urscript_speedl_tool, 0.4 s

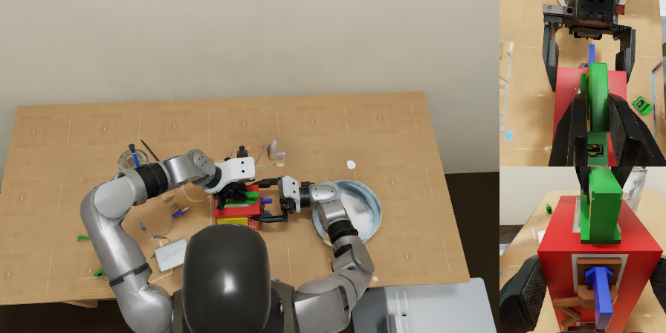R 18 930 303, -99 13 -4, -4 2 100, 72. L 0 875 304, 60 80 -5, 7 -12 -99, 14. Camera 1046, 1 92 39, 100 -1 0

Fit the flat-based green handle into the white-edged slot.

speedl(in_tool([0.000, 0.000, 0.000, 0.00, 0.00, 0.00]), a=5) # right
rq_move(156) # right
speedl(in_tool([-0.009, -0.003, 0.002, -0.01, 0.21, 0.02]), a=5) # left
rq_move(255) # left
